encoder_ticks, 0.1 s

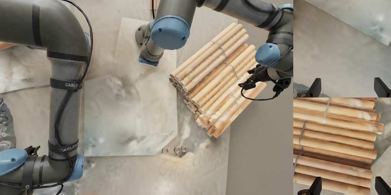R joints -210 -76 -91 -89 85 25, -357 -522 433, -23 -16 -96, -57 82 0, 88. L joints 71 -97 -91 -88 98 236, -454 473 258, 5 -20 -98, -97 -25 0, 88. Camera -180 260 1061, -18 -34 -92, -22 -90 38
-340,1188,1008,1035,3011,2329,88,2858,942,1009,1049,3165,4734,88

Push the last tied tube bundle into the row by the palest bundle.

-350,1183,1019,1029,3014,2319,88,2858,942,1009,1049,3165,4734,88
